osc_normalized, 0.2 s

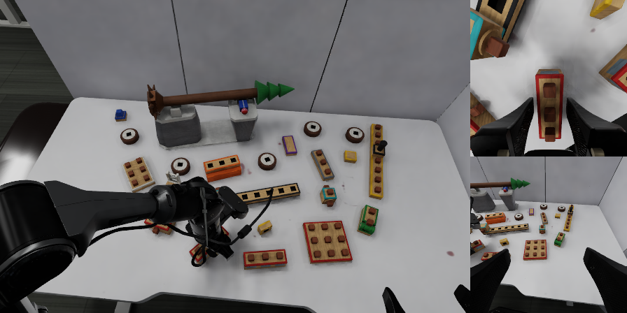R 118 -274 240, 90 13 -42, 13 -99 -2, 100. L 232 72 28, 0 0 -100, -65 -76 0, 45. Camera 13 -10 697, 57 6 -82, 11 -99 0

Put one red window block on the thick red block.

[0.000, 0.000, 0.000, 0.000, 0.000, 0.000, -1.00, -0.005, 0.001, 0.000, -0.006, -0.002, -0.003, 1.00]
